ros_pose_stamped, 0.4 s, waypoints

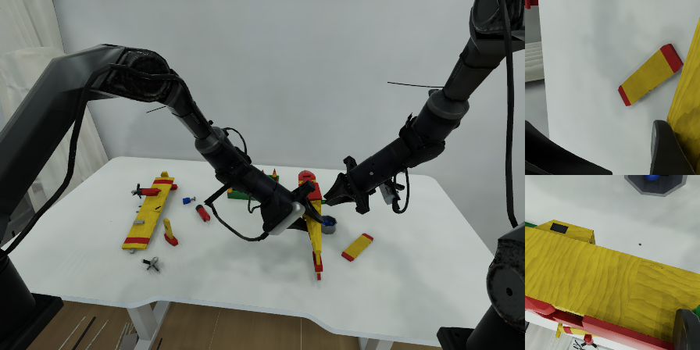R 349 -162 131, 17 61 -77, -96 -9 -28, 10. L 301 -119 97, 3 -79 -62, -5 61 -79, 30. Camera -175 -57 511, 85 9 -52, 11 -99 0
right_pose: {position: {x: 0.3491, y: -0.1617, z: 0.1312}, orientation: {x: -0.725, y: 0.601, z: 0.135, w: 0.308}}
right_gripper: {position: 0.0097}
left_pose: {position: {x: 0.3009, y: -0.1192, z: 0.0970}, orientation: {x: -0.030, y: 0.898, z: -0.439, w: 0.001}}
left_gripper: {position: 0.0301}

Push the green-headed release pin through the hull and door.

right_pose: {position: {x: 0.3490, y: -0.1610, z: 0.1315}, orientation: {x: -0.727, y: 0.598, z: 0.134, w: 0.310}}
right_gripper: {position: 0.0210}
left_pose: {position: {x: 0.3005, y: -0.1199, z: 0.0984}, orientation: {x: -0.027, y: 0.898, z: -0.440, w: 0.003}}
left_gripper: {position: 0.0000}
